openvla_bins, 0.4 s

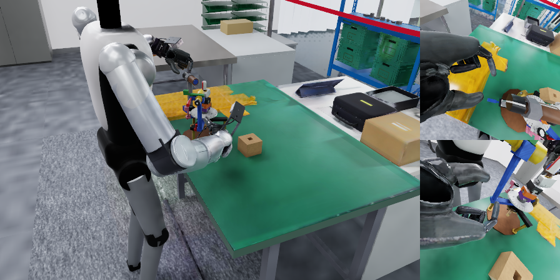R 3 -67 1310, -65 -49 58, 49 30 82, 45, tips 78 128 72, 41 140 146, 26 100 68, 2 107 72, -20 113 68. L -119 -327 1576, 31 93 -20, -95 28 -14, 42, tips 54 -121 97, 5 -138 150, -8 -97 68, -29 -99 69, -49 -97 67. Camera 768, 0 -86 -51

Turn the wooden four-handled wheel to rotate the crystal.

141 141 160 96 143 107 123 128 128 128 128 128 128 128 128 128 128 128 128 128 128 128 128 128 128 128 128 128 120 128 128 128 128 128 128 128 128 128 128 128 128 128 128 128
